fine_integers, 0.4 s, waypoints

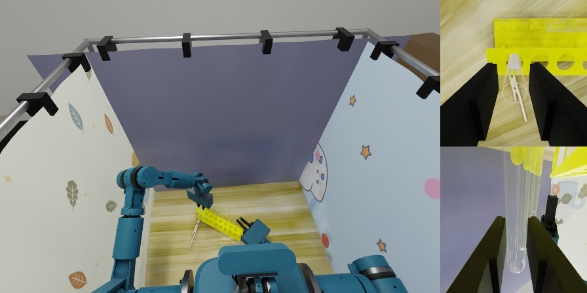R 408 -47 131, 75 66 0, -66 75 0, 15. L 497 166 149, 0 1 -100, -53 -85 -1, 24. Camera -77 71 1258, 68 -3 -73, -5 -100 -2
40837,-4670,13082,-5673,14962,5602,1528,49749,16572,14853,-30117,8721,-3,2402

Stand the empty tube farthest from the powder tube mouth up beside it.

40888,-4654,13274,-5716,14992,5578,871,49772,16521,17139,-30130,8706,22,2317
